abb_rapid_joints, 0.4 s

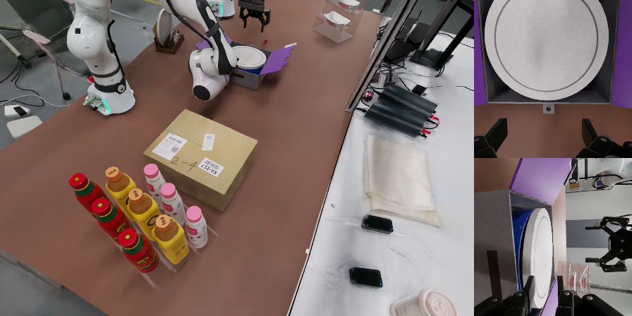R joints 32 23 -15 -137 102 101 113, 407 -142 138, -9 97 -21, -1 21 98, 30. L joints -25 12 -25 -118 7 128 32, 386 97 187, 0 1 -100, -100 -9 0, 84. Camera 846 -1122 841, -22 55 -80, 90 44 6
T_ROB_R: MoveAbsJ [32.4,22.9,-14.7,-136.9,101.8,101.3,112.9], vmax, fine, tool0;
T_ROB_R: g_MoveTo 29.9;
T_ROB_L: MoveAbsJ [-25.2,12.2,-25.2,-117.9,7.3,127.9,31.5], vmax, fine, tool0;
T_ROB_L: g_MoveTo 84.4;

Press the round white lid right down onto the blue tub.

T_ROB_R: MoveAbsJ [31.8,21.8,-15.6,-137.5,100.2,100.9,113.5], vmax, fine, tool0;
T_ROB_R: g_MoveTo 30.0;
T_ROB_L: MoveAbsJ [-26.0,14.3,-25.2,-116.0,8.4,127.9,30.1], vmax, fine, tool0;
T_ROB_L: g_MoveTo 63.0;
